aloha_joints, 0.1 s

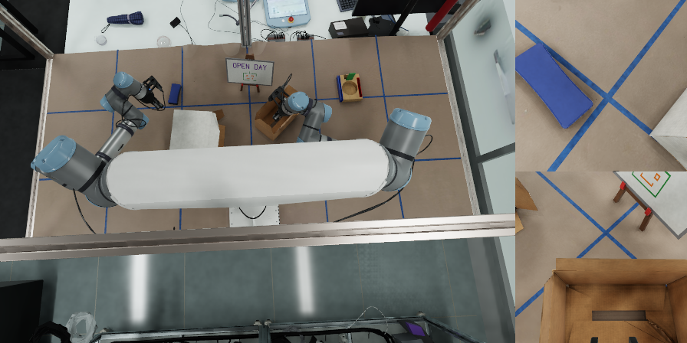R joints 34 -66 117 -85 103 26, 438 -157 212, 26 20 -95, 69 -73 4, 30. L joints -62 -104 -82 -128 -139 2, 561 478 110, 2 -27 -96, -79 -59 16, 0. Camera -189 -24 1645, 22 0 -98, -6 -100 -1
[-1.075, -1.818, -1.426, -2.236, -2.431, 0.027, 0.00, 0.586, -1.148, 2.051, -1.484, 1.790, 0.448, 0.34]

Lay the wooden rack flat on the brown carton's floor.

[-1.069, -1.954, -1.404, -1.930, -2.357, -0.137, 0.00, 0.804, -1.239, 2.001, -1.433, 2.020, 0.125, 0.34]
